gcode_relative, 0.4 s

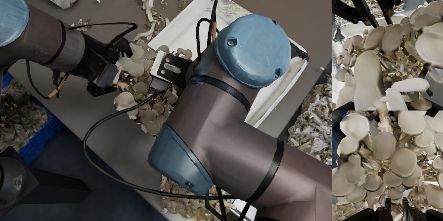R 491 51 282, -1 28 -96, 89 43 12, 21. L 450 176 279, 44 -19 -87, -89 -16 -42, 22. Camera 328 -80 808, 22 25 -94, 72 -69 -1

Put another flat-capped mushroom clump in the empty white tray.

T1 G91 G1 X90.5 Y30.7 Z-2.9 A0.0 B0.3 C3.3 S20.9
T2 G91 G1 X82.9 Y27.6 Z-3.5 A-0.1 B-0.3 C3.4 S21.4
